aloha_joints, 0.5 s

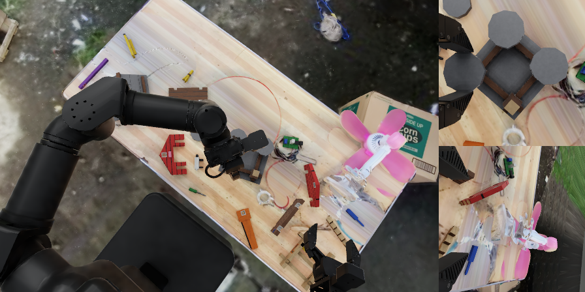R joints 5 -14 -21 -138 12 75 48, 473 -354 131, 76 19 -61, 23 -97 -2, 108. L joints -93 22 -102 -78 155 60 61, 441 26 93, 1 0 -100, -50 -86 0, 63. Camera 342 -12 985, 14 11 -98, 62 -78 0
[-1.621, 0.388, -1.781, -1.358, 2.705, 1.045, 1.072, 0.59, 0.088, -0.242, -0.373, -2.408, 0.201, 1.308, 0.841, 1.00]

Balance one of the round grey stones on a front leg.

[-1.593, 0.385, -1.778, -1.348, 2.662, 1.040, 1.045, 0.21, 0.088, -0.242, -0.373, -2.408, 0.201, 1.308, 0.841, 1.00]
